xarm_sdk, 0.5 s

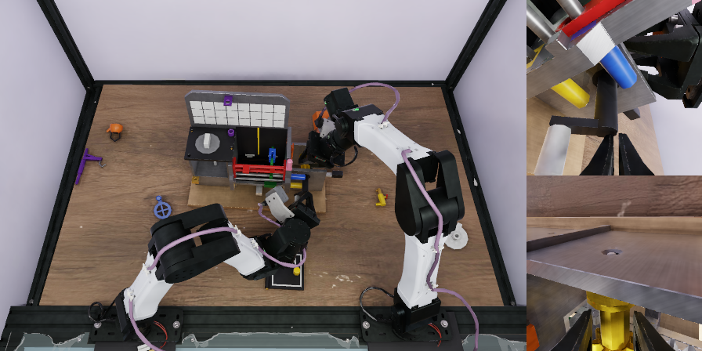R 393 -96 93, 11 46 -88, -7 -88 -47, 25. L 291 -93 89, 91 -39 -17, -5 -49 87, 3. Camera -178 25 979, 51 -1 -86, 0 -100 1
right.set_servo_cartesian([393.5, -96.2, 93.0, -152.1, -3.6, -6.5])
right.set_gripper_position(217)
left.set_servo_cartesian([291.4, -92.6, 89.5, 101.0, -27.4, 61.8])
left.set_gripper_position(23)

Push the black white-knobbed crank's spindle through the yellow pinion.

right.set_servo_cartesian([391.1, -104.6, 106.3, -152.4, -3.8, -6.2])
right.set_gripper_position(261)
left.set_servo_cartesian([273.3, -84.6, 88.2, 101.9, -27.6, 61.0])
left.set_gripper_position(16)
